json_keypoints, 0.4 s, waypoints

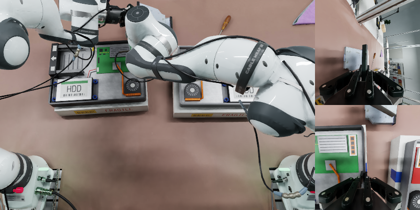R 420 81 99, 0 -1 -100, 6 -100 1, 8. L 672 97 127, 24 -86 -44, 1 -46 89, 18. Camera -95 19 1042, 35 0 -94, 0 -100 0
{"right": {"points": [420.1, 81.9, 219.0, 419.0, 94.8, 98.9, 420.8, 66.8, 99.1]}, "left": {"points": [642.8, 200.0, 180.5, 672.3, 87.9, 144.1, 672.0, 105.1, 110.5]}}

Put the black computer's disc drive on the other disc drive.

{"right": {"points": [419.5, 81.2, 219.0, 419.2, 90.8, 99.0, 420.5, 70.8, 99.0]}, "left": {"points": [655.1, 171.7, 140.5, 687.3, 62.0, 102.8, 687.1, 70.1, 84.4]}}
